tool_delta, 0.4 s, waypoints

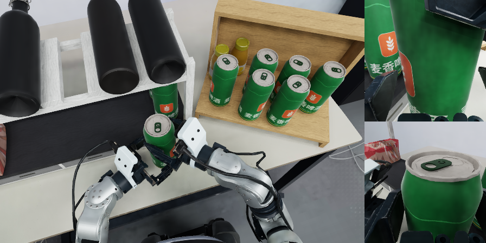R -53 480 249, -84 10 53, 53 1 85, 66. L -48 545 241, 71 4 70, 70 -5 -71, 86. Camera 681, 0 87 50, 100 0 0

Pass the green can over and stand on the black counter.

R517496501502507500487 L500500508499499500466
